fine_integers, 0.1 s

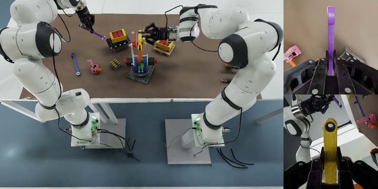R 460 34 235, -2 100 -1, -43 -2 -90, 23. L 558 368 174, -10 -14 -98, 87 -49 -2, 10. Camera -294 6 982, 42 2 -91, 1 -100 -2
45982,3433,23545,-15570,3308,3606,2277,55762,36774,17394,26378,15494,-2456,985

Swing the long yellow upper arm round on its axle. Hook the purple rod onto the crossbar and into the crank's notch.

47159,3335,24932,-15576,2553,2770,30,53273,34388,20511,26839,14216,-2472,0
